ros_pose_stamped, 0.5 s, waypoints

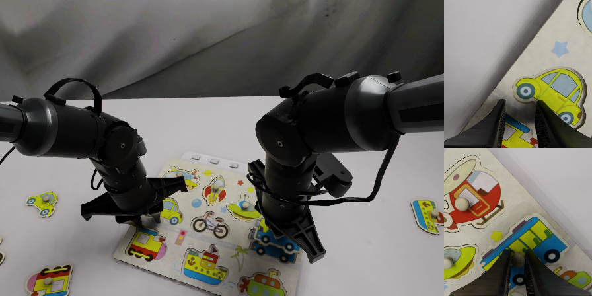R 277 -113 59, 14 -3 -99, -89 -44 -11, 11. L 319 110 29, 14 -5 -99, 27 -96 9, 25. Camera 6 -37 477, 74 3 -67, 1 -100 -3
right_pose: {position: {x: 0.2775, y: -0.1130, z: 0.0591}, orientation: {x: -0.845, y: 0.530, z: -0.068, w: 0.024}}
right_gripper: {position: 0.0115}
left_pose: {position: {x: 0.3190, y: 0.1101, z: 0.0292}, orientation: {x: 0.988, y: 0.137, z: 0.066, w: 0.037}}
left_gripper: {position: 0.0253}

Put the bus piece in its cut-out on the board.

right_pose: {position: {x: 0.2763, y: -0.1095, z: 0.0491}, orientation: {x: -0.847, y: 0.527, z: -0.070, w: 0.026}}
right_gripper: {position: 0.0000}
left_pose: {position: {x: 0.3180, y: 0.1109, z: 0.0273}, orientation: {x: 0.988, y: 0.134, z: 0.063, w: 0.033}}
left_gripper: {position: 0.0256}
